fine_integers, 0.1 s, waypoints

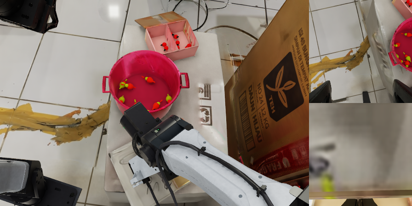R 183 -69 390, 29 -24 -93, 70 71 4, 2. L 276 270 643, 44 -3 -90, -2 -100 2, 66. Camera -6 -5 1049, 42 4 -91, 29 -95 10
18326,-6861,38959,10641,25582,-1540,224,27642,26994,64327,30328,-197,7092,6560

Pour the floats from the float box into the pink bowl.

17972,-8126,38152,10551,25375,-2304,0,27570,27021,64305,30329,-177,7151,6496
